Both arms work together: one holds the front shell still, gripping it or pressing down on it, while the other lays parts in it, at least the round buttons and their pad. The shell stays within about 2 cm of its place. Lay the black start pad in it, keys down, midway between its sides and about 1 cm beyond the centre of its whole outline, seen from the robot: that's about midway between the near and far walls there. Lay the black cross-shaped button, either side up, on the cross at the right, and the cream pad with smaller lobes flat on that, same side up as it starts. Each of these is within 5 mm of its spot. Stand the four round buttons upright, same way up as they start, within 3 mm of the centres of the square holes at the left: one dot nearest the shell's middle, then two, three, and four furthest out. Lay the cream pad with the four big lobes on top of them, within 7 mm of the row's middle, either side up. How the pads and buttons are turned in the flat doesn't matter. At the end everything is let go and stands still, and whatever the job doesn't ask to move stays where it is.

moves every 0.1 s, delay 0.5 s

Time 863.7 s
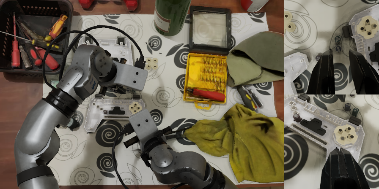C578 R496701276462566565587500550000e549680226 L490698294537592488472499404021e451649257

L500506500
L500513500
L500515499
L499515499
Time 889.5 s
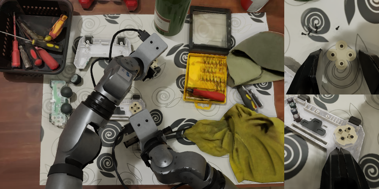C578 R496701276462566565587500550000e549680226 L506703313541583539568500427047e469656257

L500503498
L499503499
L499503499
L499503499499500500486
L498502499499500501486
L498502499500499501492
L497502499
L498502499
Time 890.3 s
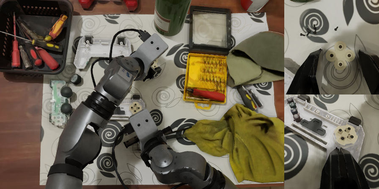C578 R496701276462566565587500550000e549680226 L507703313541582538568500427047e469656257

L497502499
L497492499
L497482499
L488475490499510500500
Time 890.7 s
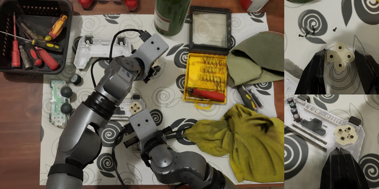C578 R496701276462566565587500550000e549680226 L507703313542582538567500426036e469656257

L482468483500520498500
L477471473501532497500
L478483462499539496500
L476488460499542496500
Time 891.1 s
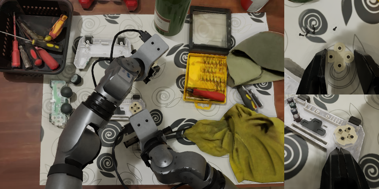C578 R496701276462566565587500550000e549680226 L507703313541583539568501426034e468656257

L477488461500543496500
L474487463501543496500
L470487463501542496500
L469489465501540496500
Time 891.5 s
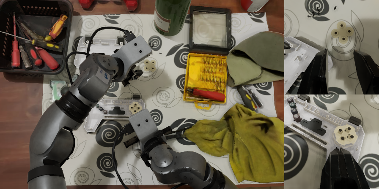C578 R496701276462566565587500550000e549680226 L497696308545584528556498417033e456653257

L467491467501538496500
L478502480502526497500
L488511492503514498500
L497508500503505498500
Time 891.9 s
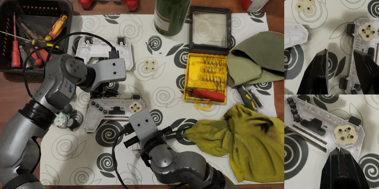C578 R496701276462566565587500550000e549680226 L484694292556583496505491401033e440651251

L500501502503502498500
L501496504503501498500
L502495504502501498500
L501495504502501498500
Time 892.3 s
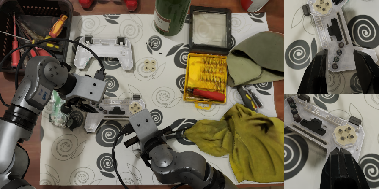C578 R496701276462566565587500550000e549680226 L474695282553581473468490406033e436651248

L502494504503501498500
L502494503503500499500
L502495503
L501496503
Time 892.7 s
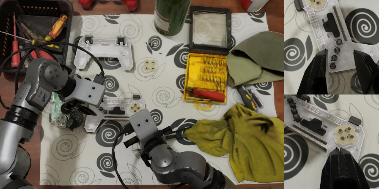C578 R496701276462566565587500550000e549680226 L473698281552581472465490407033e436652248

L500498502
hold
hold
hold
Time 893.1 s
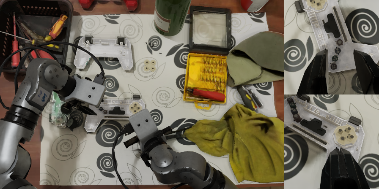C578 R496701276462566565587500550000e549680226 L473697281552581472464491407033e436652248

L502494502500497500500
L504488505500494500500
L512490511500484501500
L518496516499475501500
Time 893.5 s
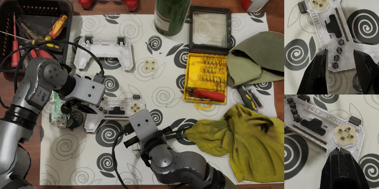C578 R496701276462566565587500550000e549680226 L473696282553581473465492407033e436652248

L521500518499468502500
L521500520499464503500
L522499520499463503504
L521500520499463503500
L520500519499463504500
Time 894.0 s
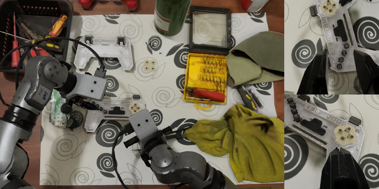C578 R496701276462566565587500550000e549680226 L476694285555581480477492403033e436650248

L518500519500463504500
L516499518500462504500
L514499518499462504500
L512500518498462504505
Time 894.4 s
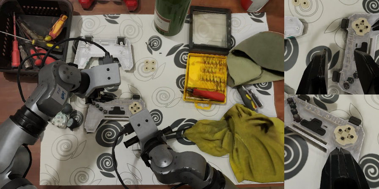C578 R496701276462566565587500550000e549680226 L484694292556583505520492402035e438651250

L508502520498461505505
L510502518498462504505
L516500519499463503500
L515500520500465504500
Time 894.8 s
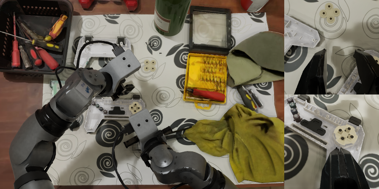C578 R496701276462566565587500550000e549680226 L493693299546584529560495420036e448656254

L511501522501465505500
L505509516501475505500
L503516510501485504500
L499511506503494504500
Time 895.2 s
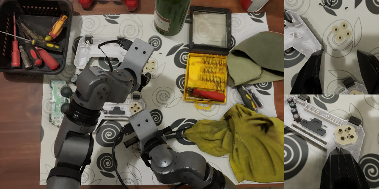C578 R496701276462566565587500550000e549680226 L500694305526586544589496455043e466661255

L501502505504499504500
L503497504504501503500
L502498502503502503500
L502496502503502503500
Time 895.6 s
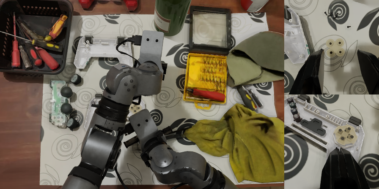C578 R496701276462566565587500550000e549680226 L505696310507588547599498490043e478658255

L502495502503502503500
L502496502503502502500
L502497502
L501498501
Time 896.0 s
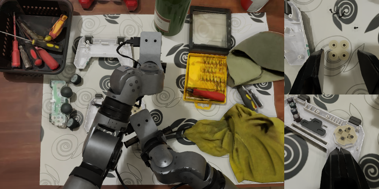C578 R496701276462566565587500550000e549680226 L504699311504588547600498495043e479658255

hold
hold
L500502499
hold
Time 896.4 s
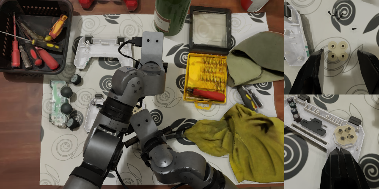C578 R496701276462566565587500550000e549680226 L505698311503587549600500493043e479658255

L499510499499499500500
L498518500
L497519501500498500500
L497517501
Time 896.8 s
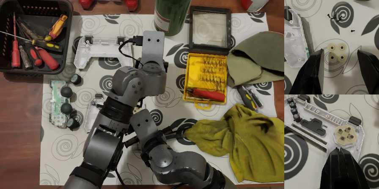C578 R496701276462566565587500550000e549680226 L505697312503586550600501493043e479658254

L497509501
L498504501
L498502500
L498502500
L498502500
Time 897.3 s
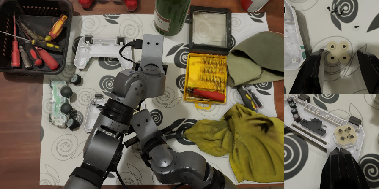C578 R496701276462566565587500550000e549680226 L505702311503587549600501493043e479659254

L498502500
L498502500
L498502499
L498502499
L499502499
L499502499499499501482
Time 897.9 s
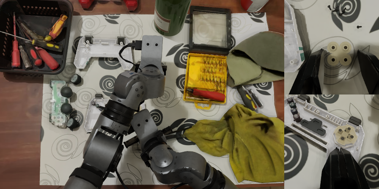C578 R496701276462566565587500550000e549680226 L505703311503586550600500494043e479660254

L499502499499499501482
L498502499499499501490
L498501499499500501494
L498501499499500501494
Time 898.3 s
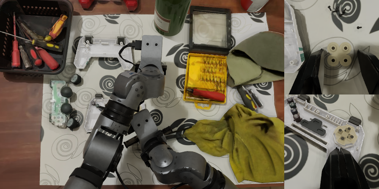C578 R496701276462566565587500550000e549680226 L505704312503586550600500494043e479660254

L498502499499500501494
L498492499500500501504
L498482499
L492474492499510499500
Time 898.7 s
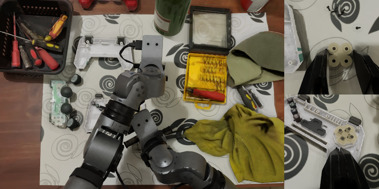C578 R496701276462566565587500550000e549680226 L505704312503586550600500495032e479660254

L489468487500520496500
L482472480501531495500
L481480474500537495500
L482486471500541495500
L490490466497543495500
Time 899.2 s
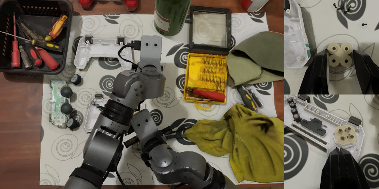C578 R496701276462566565587500550000e549680226 L502702310500588548600504493032e478660254

L494493463496544495500
L487493466497542496500
L486491469499541495500
L486492469499542494500
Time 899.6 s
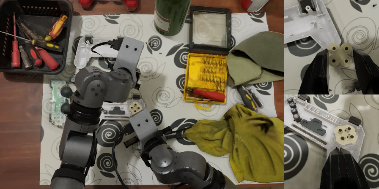C578 R496701276462566565587500550000e549680226 L490695305515588545593503463032e463662254

L485492471499540494500
L483492474500539495500
L490500485502526496500
L497509496503515497500
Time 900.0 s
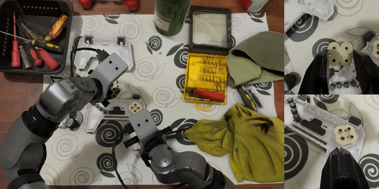C578 R496701276462566565587500550000e549680226 L482694295534589530570497428032e442653252

L502506503503506497500
L502497508504502497500
L503492508504500497500
L502492507503500498500
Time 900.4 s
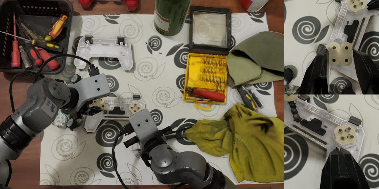C578 R496701276462566565587500550000e549680226 L473694282547588504527490404032e429644243

L502492507503499498500
L502491508503499498500
L503491507503499498500
L502494505
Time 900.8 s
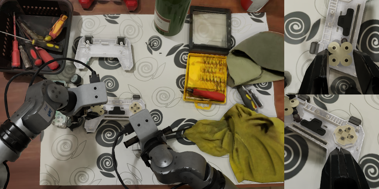C578 R496701276462566565587500550000e549680226 L472698280548588499518490402032e429646242

L502496503
L501497502
hold
hold
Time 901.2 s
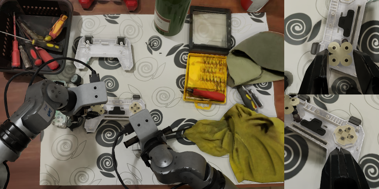C578 R496701276462566565587500550000e549680226 L472698281549587500518490402032e429646242

hold
hold
L500505500
L501509500
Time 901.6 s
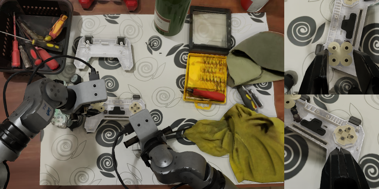C578 R496701276462566565587500550000e549680226 L473697282549587502518492402032e429645242

L501511499
L499512499
L499509498
L498506498
L498504498
L498504498
L498504498
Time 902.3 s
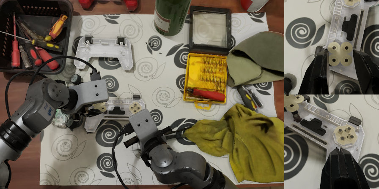C578 R496701276462566565587500550000e549680226 L474698282550587502518492402032e429646242

L499504497
L499503498
L500502498
hold
hold
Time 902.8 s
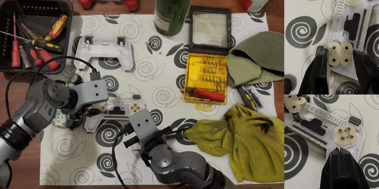C578 R496701276462566565587500550000e549680226 L473699283550586503519492402032e429647243

hold
hold
L500500500500500500514
L500500500500500500507
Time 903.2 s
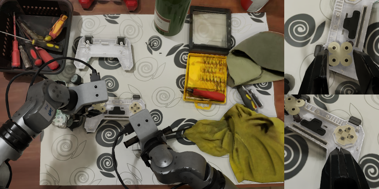C578 R496701276462566565587500550000e549680226 L473700282550587502518492402032e429647242

hold
hold
hold
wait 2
L500496500
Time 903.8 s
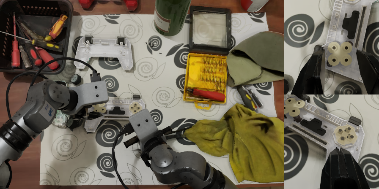C578 R496701276462566565587500550000e549680226 L473700282550587502518491402040e429647242

L500492500
L497481501501500499500
L495472502
R500499500500499501500 L487465502505501496515
R499497500 L480464500507502494515
R498493499502498502500 L480469501508503493514
R496490499504498502500 L488476500506503494507
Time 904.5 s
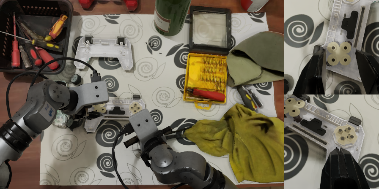C578 R496701276462566565587500550000e549680226 L473699282549587502518492402039e429646242

R496480500506496504500 L495486501504502496500
R496470501509494506500 L497492502502500497500
R503461505508485507500 L500496502
R508457508507476508500 L499497502
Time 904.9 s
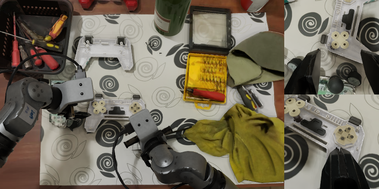C578 R496701276462566565586501550000e549680226 L467690282551586505518496402052e425642238

R509463508505476507540 L499497501
R503468505504480507540 L500497501
R497475505503489507528 L500498501
R497482507504496505508
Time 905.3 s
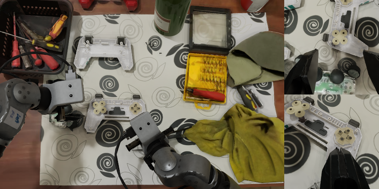C578 R496697275457563565583498556000e553679226 L465685282555583508514499401059e423640235

R496487506503500504500
R498488507504500503500
R498488506504500503500
R498488507504501503500
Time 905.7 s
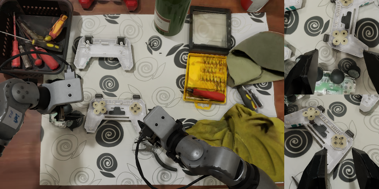C578 R501689275439560552566501576035e564670230 L465684282556582508515500401059e423640235

R498490506503501502500
R499494503
R499497501
hold
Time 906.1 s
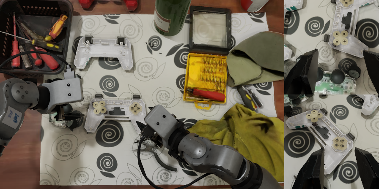C578 R500688275437559551564502577039e564669230 L465684282556582508515500401059e423640235

hold
hold
hold
hold
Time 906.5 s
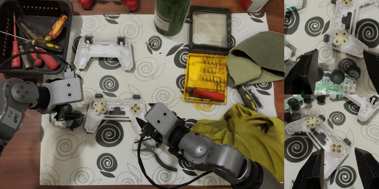C578 R500686277436556553564500577039e564668231 L465684282556582508515500401059e423640234

hold
hold
hold
hold
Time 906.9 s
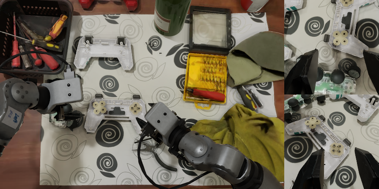C578 R500686277436556553564500577039e564668231 L464684282556582508515500401059e423640234

hold
hold
hold
hold
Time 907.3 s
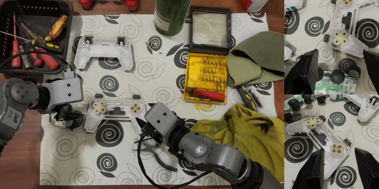C578 R500686277436556553564500577039e564668231 L464684282556582508515500401059e423640234

done
